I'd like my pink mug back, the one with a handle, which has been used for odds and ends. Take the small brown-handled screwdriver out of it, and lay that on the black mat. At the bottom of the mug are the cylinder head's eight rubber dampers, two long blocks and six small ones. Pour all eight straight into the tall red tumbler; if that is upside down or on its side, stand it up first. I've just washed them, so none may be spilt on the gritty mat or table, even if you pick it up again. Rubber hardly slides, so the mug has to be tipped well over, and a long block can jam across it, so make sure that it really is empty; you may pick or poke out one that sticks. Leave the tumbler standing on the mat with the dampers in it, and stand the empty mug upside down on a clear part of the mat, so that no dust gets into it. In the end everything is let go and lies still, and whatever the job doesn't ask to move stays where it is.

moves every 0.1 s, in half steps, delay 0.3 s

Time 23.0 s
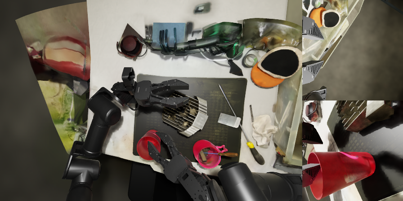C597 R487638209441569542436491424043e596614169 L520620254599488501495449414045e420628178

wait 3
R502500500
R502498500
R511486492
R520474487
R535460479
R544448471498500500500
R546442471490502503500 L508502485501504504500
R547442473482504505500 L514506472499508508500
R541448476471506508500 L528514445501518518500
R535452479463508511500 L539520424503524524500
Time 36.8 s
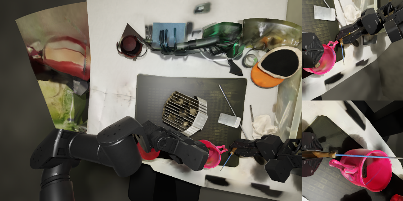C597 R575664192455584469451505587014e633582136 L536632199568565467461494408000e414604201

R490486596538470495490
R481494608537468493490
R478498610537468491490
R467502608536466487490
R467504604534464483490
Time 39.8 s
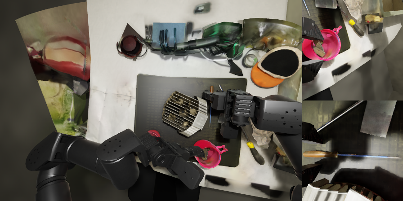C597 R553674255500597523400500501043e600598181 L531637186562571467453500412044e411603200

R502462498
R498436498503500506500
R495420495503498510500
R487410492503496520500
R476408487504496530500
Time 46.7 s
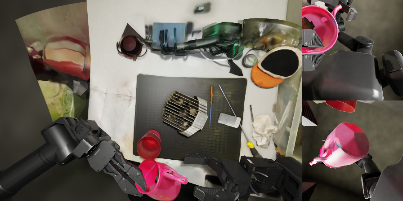C597 R509600195401487509511404475108e607621129 L485593186578489438438473426010e376580170

L502482544459490510491
L501492534467492509491
Re514488502 L499498524477494507491
Re514488502 L500500514485496506491
L499498506492498503491
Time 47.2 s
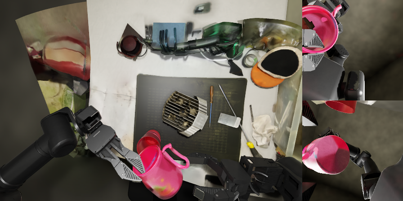C597 R509600195401487509511404475108e608620129 L486586199583473451445441441010e377583172

hold
hold
hold
hold
hold
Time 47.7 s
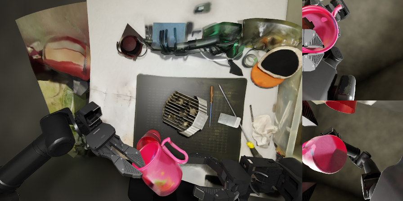C597 R509600195401487509511404475108e609619129 L486587201584472454448435444010e377582171

hold
hold
R488498500498500500500
R476498499496502501500
R454494501494502503500
R436490501494502503500
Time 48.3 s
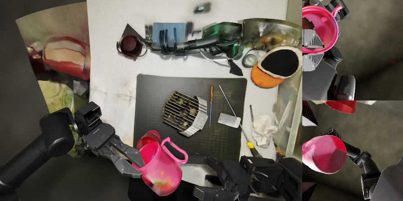C597 R508600196401487509510404475108e609620129 L486586201584472455448435444010e377582171

R430488502
R432486502
R442488502
R452490501
R468494503
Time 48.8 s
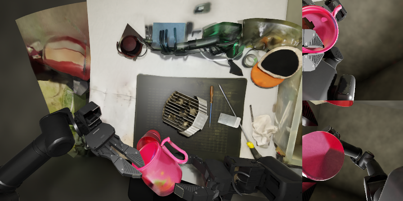C597 R493598197402487512511403478108e603624132 L485586201584472454448435444010e377582171

R480494501
R492498501
hold
hold
hold
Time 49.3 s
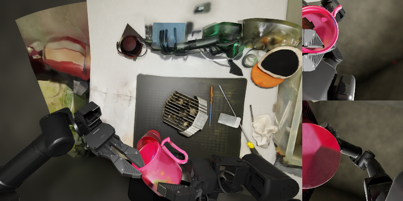C597 R486597197402486511511403478108e598627135 L486586201584472454448435444010e377582171

R498500500498500500460
R498500500498500500460
R500500500500500500460
R500500500500500500460
R500500500500500500460
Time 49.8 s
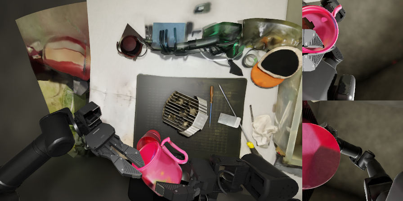C597 R486597197402486511511403478095e598627135 L485586201584472454448435444010e377581171

R500500500500500500460
hold
hold
hold
hold
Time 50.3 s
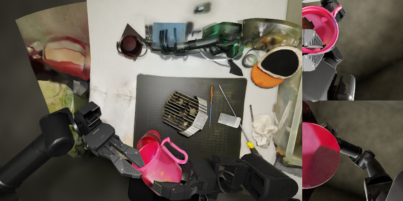C597 R486597197402486511511403478096e598627135 L485586201584472454448435444010e377581171

L500500500500500500527
L500500500500500500527
L500502500500500500522
L500502500500500500509
hold
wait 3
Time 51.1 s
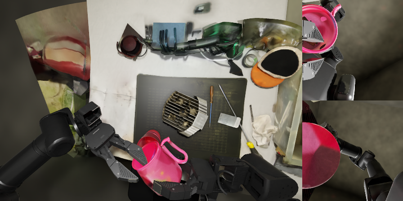C597 R486597197402486511511403478096e598627135 L485586201584471454448435444035e377581171

L493504505
L485506508
R500502500 L466514519
R502502498 L451520525
R506514487494494499490 L443538524495498509500
R510528474490488497490 L440552517490500514500
R518550457483480496490 L447572498481502521500
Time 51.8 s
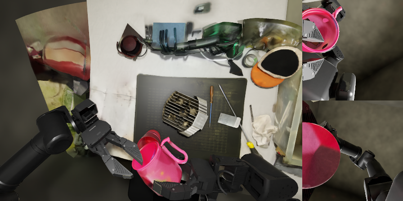C597 R486597197402486511511403478096e598627135 L480587203584471454447436444035e377581171

R524562442477474497490 L457586482473504526500
R526566444477474495490 L466598460466506529500
R524562446479476495490 L474604449462508530500
R519546461484484498490 L479608440460510528500
R512532474488488498490 L483604442459510524500
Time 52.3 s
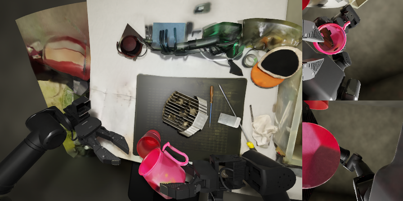C597 R491608185401488495512401496096e602624135 L467607202587479455460418459035e375579169

R506516487494494499490 L488590447462508520500
R502506498 L494576456468508515500
Re513490506 L496552470479506509500
Re515488506 L499534480484504504500
L499516490492502501500
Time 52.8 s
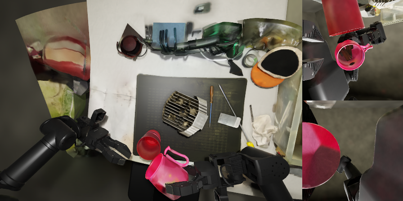C597 R494615179402488486511401506096e605622136 L463630189587483454475404489035e376584168

L501506496
hold
hold
hold
hold
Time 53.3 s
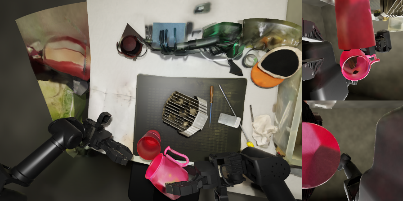C597 R494615179402488486511401506096e606621136 L463636186586481453478403498035e378588168

hold
hold
R498502502497500496490
R495504505495502491490
R491506509488502484490
R488508512481502479490
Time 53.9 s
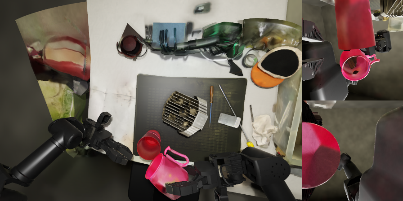C597 R493615179402489487511401506096e607621137 L463636186586481453478403498035e378589168

R484510514478500471490
R482508513473498466490
R483502511473496466490
R485498508475494465490
R485496508477494469490
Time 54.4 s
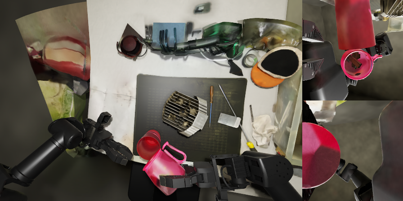C597 R490617184401509489489404525096e612615142 L463636186586481453478403498035e378589168

R487494508480496475490
R487496508482496476490
R487496506483496478490
R487494506485496478490
R487496506485496478490
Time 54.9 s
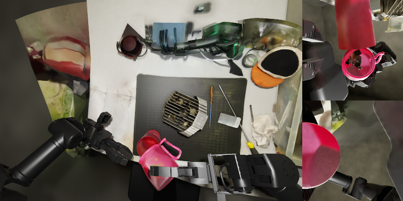C597 R487617187406530482465416542096e614610150 L463636186586481453478403498035e378589168

R487496506485496478490
R487498506482496476490
R489498506482496476490
R488498504485496478490e468498543
R488500504482496476490e464496546
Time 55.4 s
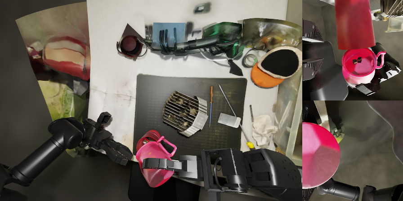C597 R483617190416547474447435554096e609608162 L463636186586481453478403498035e378589168

R488500504480496473490
R491504505479494469490
R490504503477494467490
R491506505477496465490
R493506505477494465490
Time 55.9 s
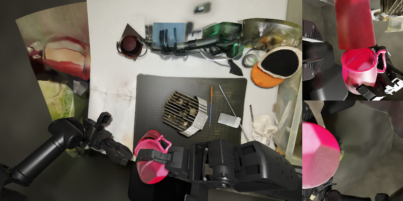C597 R481617191428559464434456561096e602605173 L463636186586481453478403498035e378589168

R496502501485496480490
R498498500495498493490
R507492493508500511490
R511484490518502528490
R518482485528502542490
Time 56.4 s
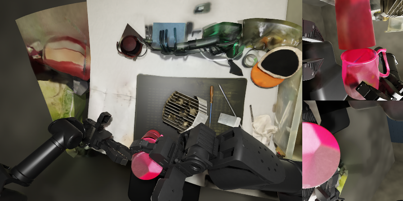C597 R479618193444567452425484564096e593600182 L463636186586481453478403498035e378589168

R521482481534504550490
R525488478529504544490
R525494478524502537490
R520498485516502526490
R514502488508502515490
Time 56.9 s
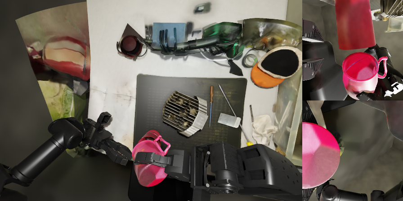C597 R481613191422554469439445557096e604605171 L463636186586481453478403498035e378589168

R507502493503500506490
R505504495
R504504497
R504504497
R502504498
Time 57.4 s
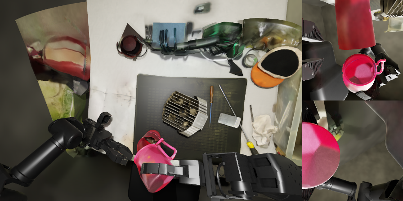C597 R484611189413542476452428550096e611608159 L463636186586481453478403498035e378589168

R502504498
hold
hold
hold
R508500499498500498490
R514498498495500497490
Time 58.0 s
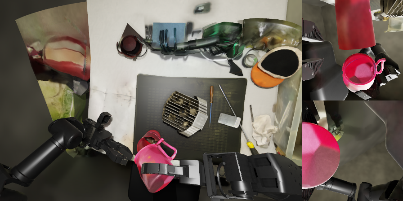C597 R484611188413543476451429550096e612608159 L463636186586481453478403498035e378589168

R536510497490504489490
R554522496484504484490
R578546493476506475490
R594562492471510470490
R600574492469512468490
R600582490469512468490e534472453
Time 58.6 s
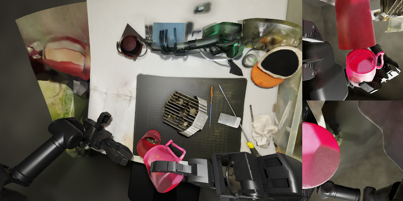C597 R493615187417548472446440558096e616604155 L463636186586481453478403498035e378589168

R600588492469514466490e526478456
R598588494469516466490
R593588499473518470490
R589590501473518470490
R575588501478514475490
